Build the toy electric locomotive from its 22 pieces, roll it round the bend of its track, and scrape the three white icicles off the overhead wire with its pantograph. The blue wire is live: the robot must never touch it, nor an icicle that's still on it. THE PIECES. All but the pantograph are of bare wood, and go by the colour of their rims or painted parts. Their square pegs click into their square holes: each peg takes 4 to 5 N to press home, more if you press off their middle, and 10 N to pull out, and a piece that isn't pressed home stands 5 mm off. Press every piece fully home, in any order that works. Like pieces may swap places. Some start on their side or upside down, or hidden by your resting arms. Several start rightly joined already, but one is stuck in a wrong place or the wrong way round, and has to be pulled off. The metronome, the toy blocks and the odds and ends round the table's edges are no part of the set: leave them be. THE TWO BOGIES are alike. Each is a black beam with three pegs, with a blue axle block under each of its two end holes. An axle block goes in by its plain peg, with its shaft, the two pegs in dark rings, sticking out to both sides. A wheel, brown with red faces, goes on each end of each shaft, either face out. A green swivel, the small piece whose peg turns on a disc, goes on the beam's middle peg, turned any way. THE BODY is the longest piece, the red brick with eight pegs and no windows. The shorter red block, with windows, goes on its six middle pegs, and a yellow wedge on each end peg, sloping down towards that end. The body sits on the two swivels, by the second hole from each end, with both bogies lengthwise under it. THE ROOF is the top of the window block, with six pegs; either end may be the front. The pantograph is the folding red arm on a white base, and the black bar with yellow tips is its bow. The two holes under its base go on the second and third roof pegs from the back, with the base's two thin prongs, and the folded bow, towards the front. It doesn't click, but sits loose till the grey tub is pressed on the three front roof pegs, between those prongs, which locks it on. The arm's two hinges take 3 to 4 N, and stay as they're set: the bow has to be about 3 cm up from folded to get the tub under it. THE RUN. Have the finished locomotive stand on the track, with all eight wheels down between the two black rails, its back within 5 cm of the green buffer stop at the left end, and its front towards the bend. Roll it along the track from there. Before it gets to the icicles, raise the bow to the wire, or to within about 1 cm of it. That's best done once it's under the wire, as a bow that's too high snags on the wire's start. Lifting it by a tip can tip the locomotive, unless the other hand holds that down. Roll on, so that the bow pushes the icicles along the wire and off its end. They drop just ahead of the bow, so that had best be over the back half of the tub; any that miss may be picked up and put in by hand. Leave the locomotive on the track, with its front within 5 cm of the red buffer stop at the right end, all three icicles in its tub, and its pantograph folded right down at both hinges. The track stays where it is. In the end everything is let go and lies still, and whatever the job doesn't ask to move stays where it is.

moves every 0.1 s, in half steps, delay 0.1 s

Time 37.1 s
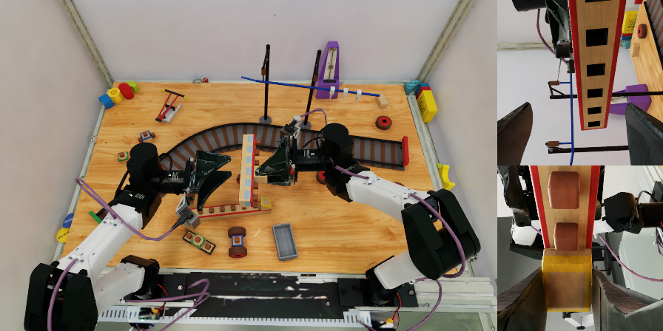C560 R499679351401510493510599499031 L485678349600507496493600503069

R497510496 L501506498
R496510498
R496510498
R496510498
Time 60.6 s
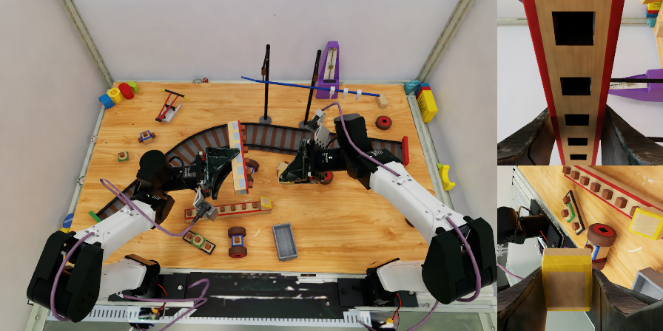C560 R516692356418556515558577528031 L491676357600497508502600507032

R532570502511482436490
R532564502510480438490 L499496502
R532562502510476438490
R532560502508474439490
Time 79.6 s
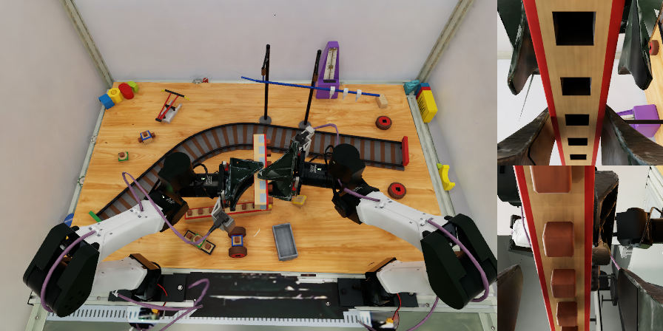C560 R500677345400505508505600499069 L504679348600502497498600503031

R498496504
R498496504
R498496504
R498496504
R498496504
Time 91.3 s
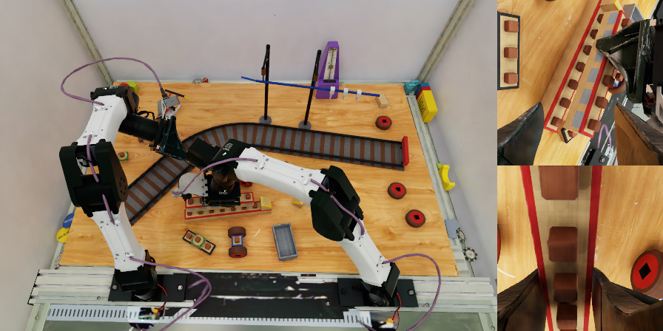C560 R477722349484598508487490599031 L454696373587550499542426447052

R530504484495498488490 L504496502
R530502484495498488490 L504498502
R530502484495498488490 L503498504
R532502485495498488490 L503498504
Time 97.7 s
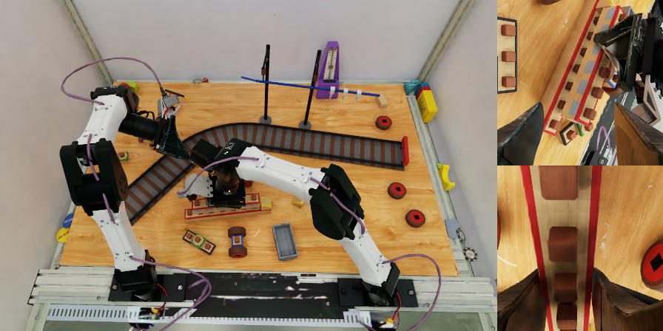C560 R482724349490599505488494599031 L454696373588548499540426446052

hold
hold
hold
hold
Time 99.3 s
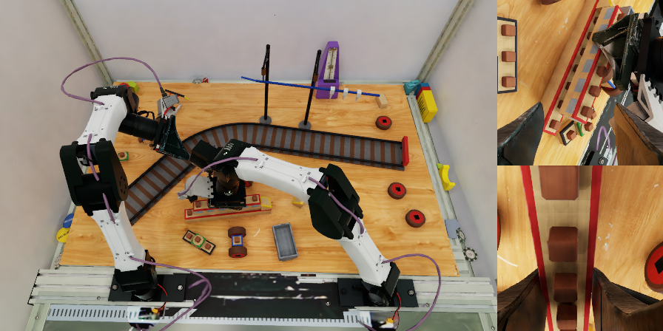C560 R482726349491600504488495599031 L454696373588548499540426446052

R501522498
R501522498
R499522497
R501522498
R501522498
R499522497
R501522498
R501522498
R499522497
R499522497
R501522498
R501520498
R499522497
R501522498
R499522497
R501522498
R501522498
R499522497
R499522497
R499522497
R501522498
R499522497
R501520498
R498516499
R498514499
R498514499
R498514499
R498512499
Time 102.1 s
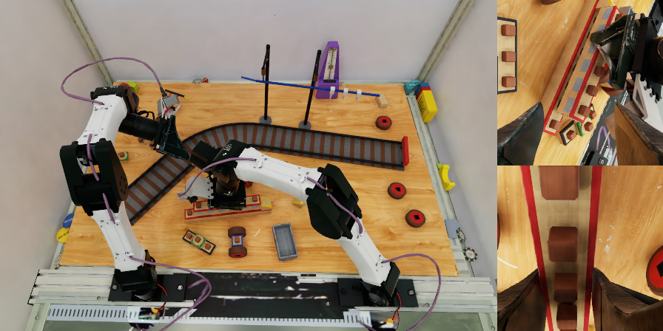C560 R483727349492600503487496599031 L454696373588548499540426446052

R498512499
R498508499
R498508499
R498508499
R500512500
R500516500
R500512500
R498510499
R498510499
R498510499
R498510499
R500510500
R500508500
R500508500
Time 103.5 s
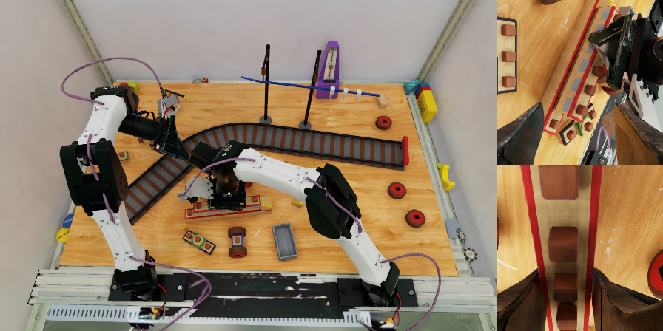C560 R483728348493600503487496599031 L454696373588548499540426446052

R498506499
R498506499
R500506500
R500506500
R500506500
R500506500
R500506500
R498506499
R500506500
R500506500
R500504500
R500504500
R500504500
R500504500
R500504500
R500504500
R500504500
R500504500
hold
R500504500500500500526
R500504500500500500526
R500502500500500500522
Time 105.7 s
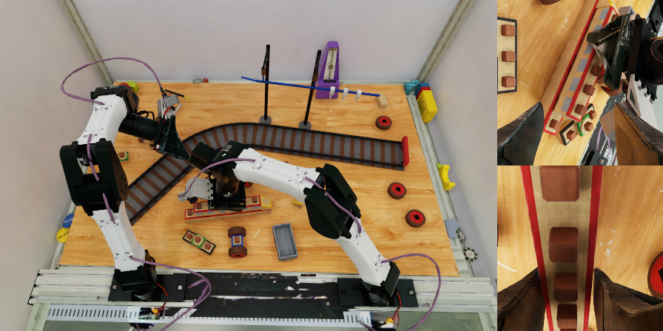C560 R482728349493600503487496599044 L454696373588548499540426446052

hold
R504500497
R505500498
R505500498
R506500496
R504500495
R504500495
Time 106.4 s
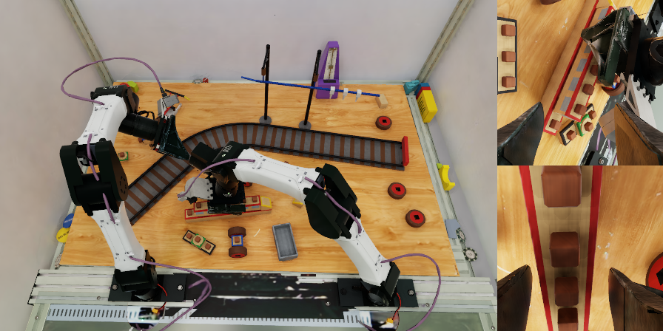C560 R482729349492600503487496599055 L454696373588548499540426446052

R504498497
R505498498
R505498498
R504498497
R504498497
R504498497
R505498498
R505498498
R504498497
R504498497
R504498497
R504498497
R504498497
R504498497
R504498497
R505498498
R505498498
R504498497
R504498497
R504498497
R504498497
R504498497
R504482497
R503468499
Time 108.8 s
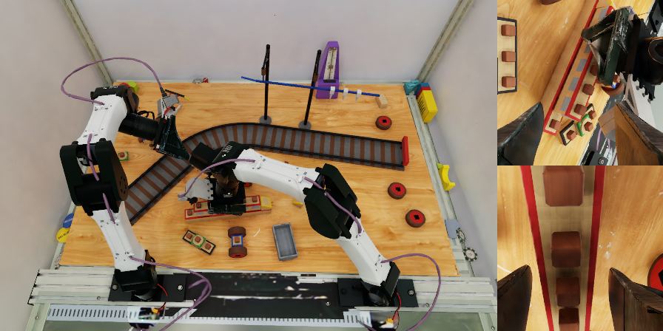C560 R482729349493600503487496599055 L454696373588548499540426446052

R500442500
R496420503
R492410494515508505500
R494414481527516504500
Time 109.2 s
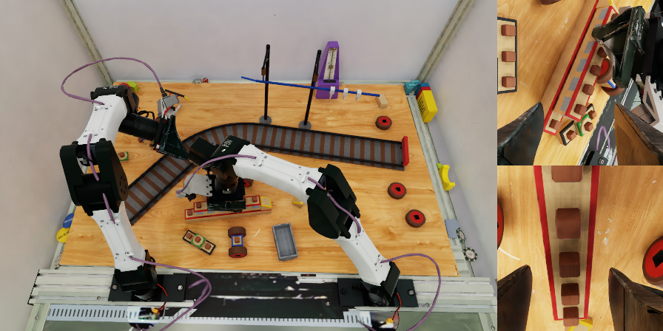C560 R482722349492600503488496599055 L454696373588548499540426446052

R494424471537526507500 L510504489502510510500
R490414466545530513500 L521510479504520520500
R487410471548534524500 L530514470507530530500
R480412486551538532500 L536516462510538538500
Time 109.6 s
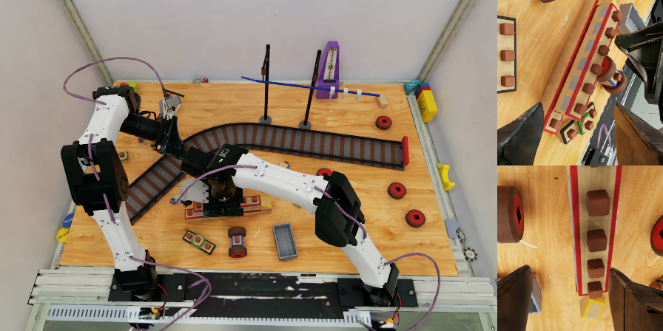C560 R482716343495599515493485599055 L456697372586550496540426445052

R481424493550540538500 L535516461515542543500
R479430492549542542500 L527512464521540544500
R480430490546542547500 L523508467527540545500
R478426491546542552500 L520504468530540544500
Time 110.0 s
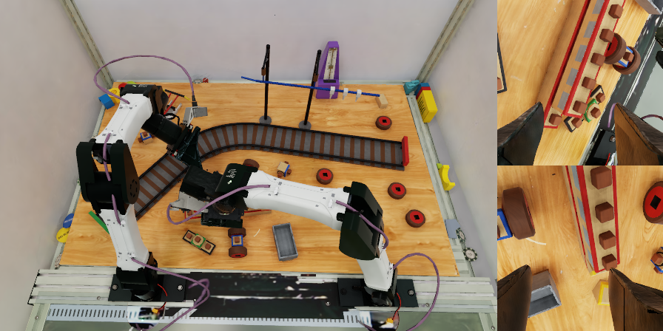C560 R482710338490593535508466594055 L464701366575563479538434436052

R479422492543540557500 L521504470535538542500
R481422493542540559500 L520506472538538541500
R485422490539540561500 L522512473538536541500
R485422490535540564500 L521514475539534539500
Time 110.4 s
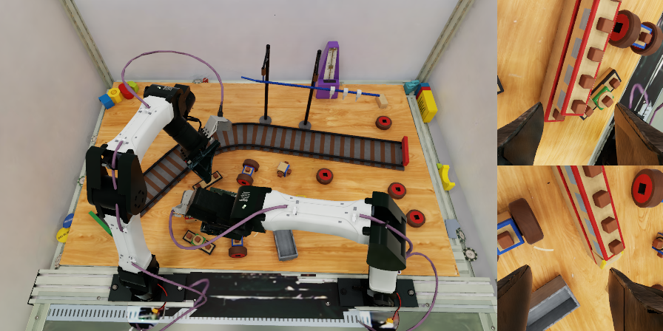C560 R482704333482584551526454585055 L470703359558577473533448421052

R490422488532540567500 L524514478541532538500
R494422490529540568500 L523514480544530537500
R498422490526540569500 L526514484548528535500
R499424488525538572500 L527512486549528531500
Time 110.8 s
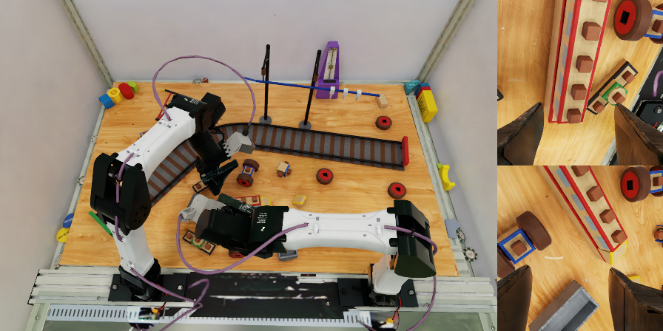C560 R483699329473572563546452575055 L475707351539589475522464409052

R504428488522538573500 L529516490553526528500
R508430488519538574500 L532518494555524525500
R510430489517536573500 L524528505548516517500
R511434492514534571500 L515530519539506510500
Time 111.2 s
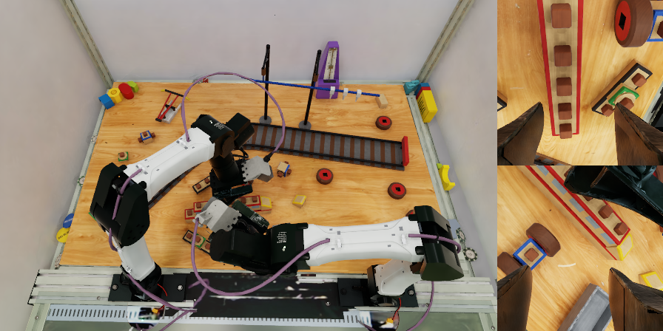C560 R486694325466560572565459565055 L481712343522596484507482402052

R510440498512530562500 L505524531530498503500
R512444499510528561500 L502508537525494499500
R512450499509526558500 L504494533521496497500
R515456496507524555500 L503488526519496498500
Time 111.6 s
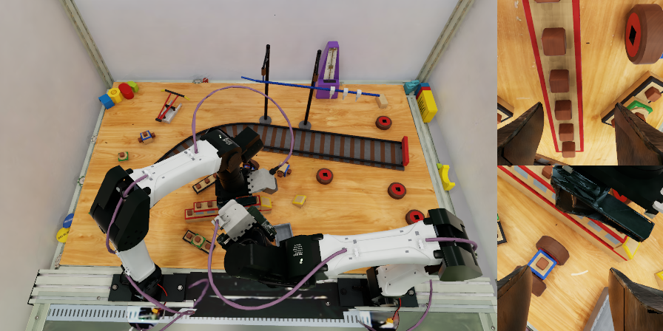C560 R489691323461549578577471557055 L481717343518598491505490401052

R509454500506520547500 L500488522516496499500
R506460505504520542500 L499488520514496498500
R506468505504518538500 L497486519514496498500
R510478503505516536500 L498486517514496498500
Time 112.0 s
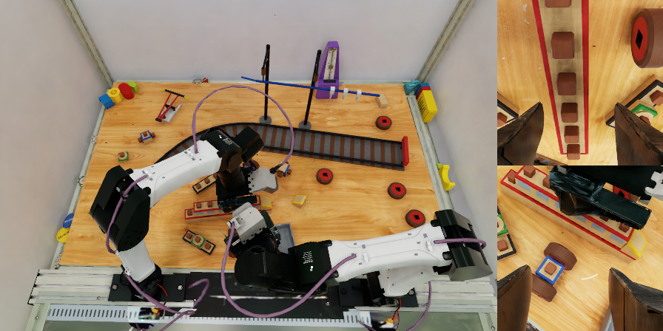C560 R491689322459543581583482552055 L482717344518598493505492400052

R512482499505514536500 L498486517513496500500
R509476500504514533500 L498486517513496500500
R505468504503512530500 L497486519514496498500
R501464507502512528500 L498486517514496498500
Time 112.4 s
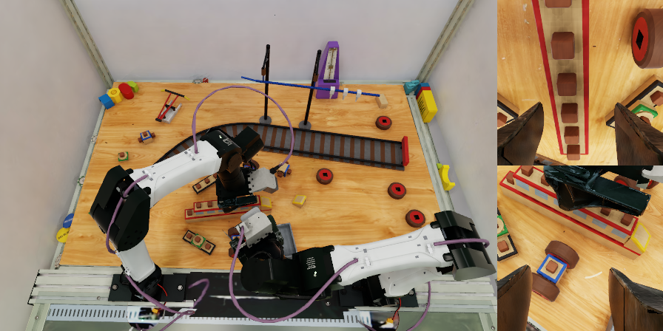C560 R492692321459540582586486550055 L482718344518598493505492400052

R504466506502510523500 L498486517514496498500
R504468506503510521500 L498484517514496498500
R505470507504510520500 L498484517514496498500
R505472507505510518500 L498484517514496498500
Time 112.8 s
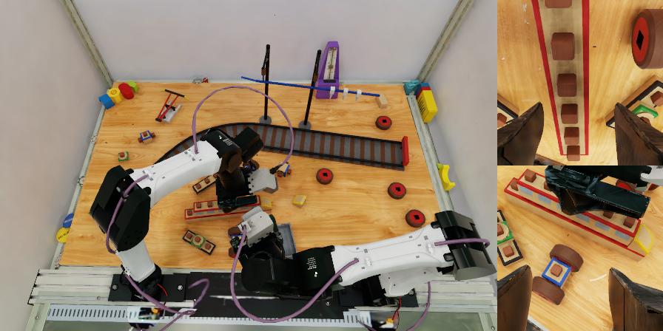C560 R492691321458539582587489549055 L482718344518598493505492400052

R505472507503508517500 L498484517514496498500
R505472504503508517500 L498484517513496500500
R505472504503508517500 L498484517513496500500
R505472504503508517500 L499486515512496499500
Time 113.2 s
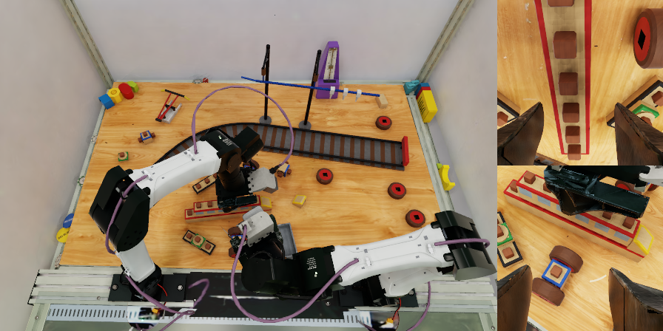C560 R492691321459539582587490548055 L482717345518598494505493400052

R505472504503508517500 L500488513510498498500
R505472504503508517500 L502488514510498498500
R505472504503508517500 L502488514510498498500
R505476504504506515500 L503488513510498498500
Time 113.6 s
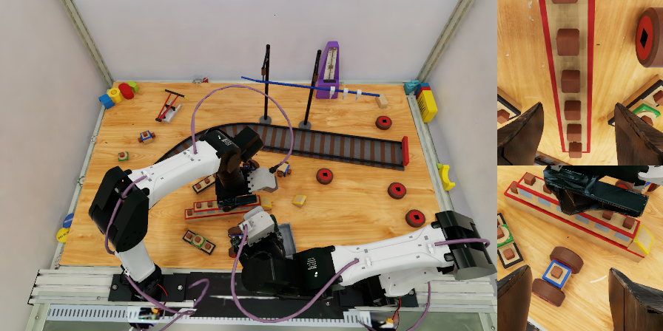C560 R492690321459538583587491548055 L481717345518598495506494400052

R503482504502506510500 L503488513510498498500
R501494503502504505500 L501488512510498498500
L501488512508498497500
L501488512508498497500
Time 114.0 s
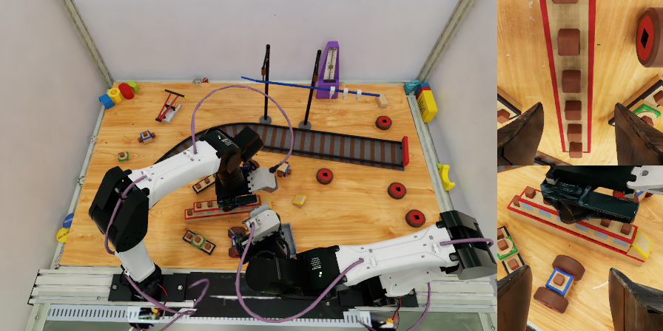C560 R493687321459535584589495545055 L481717345518598495506494400052

L501490512508498497500
L501490512508498497500
L501490512508498497500
L502490510508498497500
L502490510508498497500
L502490510507498499500
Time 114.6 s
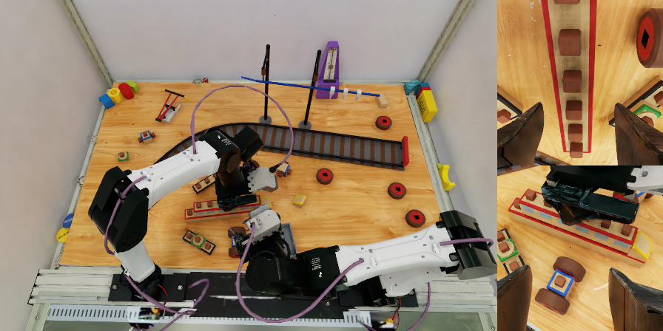C560 R493687321459534585589496545055 L482717345519598496506494400052

L500494509506498501500
L500494509506498501500
L500494509
L498510508502498501500
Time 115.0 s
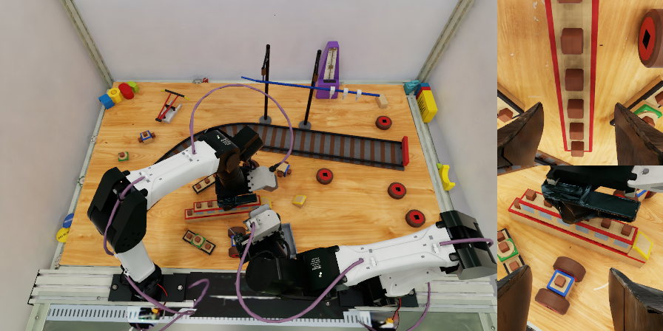C560 R493687321459534585589496545055 L482717345519598496506495400052

L499522506500498500500
L497532505498496499500
L500528504
L502526505498498499500
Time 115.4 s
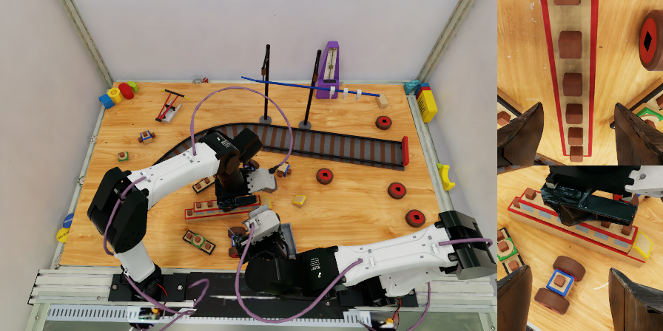C560 R493687321459534585589496545055 L481719345519598496506495400052

L505526507496498498500
L505530504
L503532504493496501500
L503534504493498501500
